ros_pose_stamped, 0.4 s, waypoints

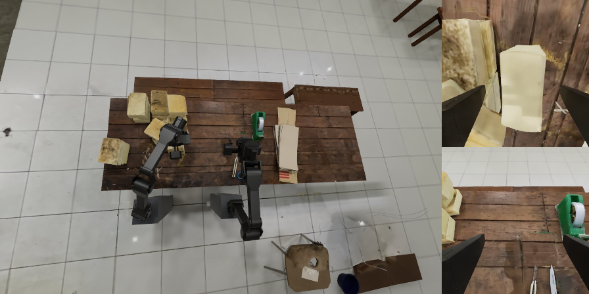R 350 -254 291, 77 1 -64, 1 -100 0, 86. L 368 82 143, 3 0 -100, -99 -12 -3, 84. Camera 112 -21 1135, 24 -15 -96, -4 -99 15
right_pose: {position: {x: 0.3496, y: -0.2545, z: 0.2908}, orientation: {x: -0.905, y: -0.005, z: -0.425, w: 0.004}}
right_gripper: {position: 0.0857}
left_pose: {position: {x: 0.3679, y: 0.0819, z: 0.1432}, orientation: {x: -0.749, y: 0.663, z: -0.013, w: 0.009}}
left_gripper: {position: 0.0837}

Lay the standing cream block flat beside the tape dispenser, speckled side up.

right_pose: {position: {x: 0.3497, y: -0.2547, z: 0.2906}, orientation: {x: -0.905, y: -0.005, z: -0.425, w: 0.003}}
left_pose: {position: {x: 0.3680, y: 0.0822, z: 0.1181}, orientation: {x: -0.749, y: 0.663, z: 0.000, w: 0.004}}
left_gripper: {position: 0.0838}
